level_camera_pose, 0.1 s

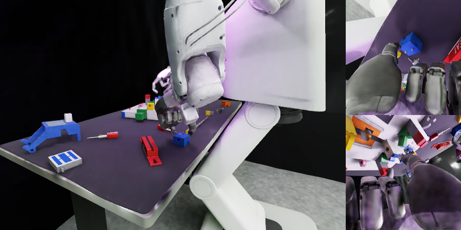R -63 126 924, -19 86 -47, 94 2 -33, 31, tips -40 -75 199, -36 -112 198, -18 -75 99, 1 -78 90, 19 -87 80. L 25 197 531, 14 96 22, -84 0 54, 49, tips -49 68 199, -47 127 200, -17 75 101, 3 76 93, 21 82 84. Camera 243, 0 26 97, 100 0 0
R484532481481586453594502467031t500500500i500500500m500500500r500500500l500500500 L506549383514596522416500554049t500500500i500500500m500500500r500500500l500500500

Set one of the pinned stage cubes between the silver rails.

R484532481481586453594502467034t500499500i500501500 L506551383514596522416500554051t500501500i500499500
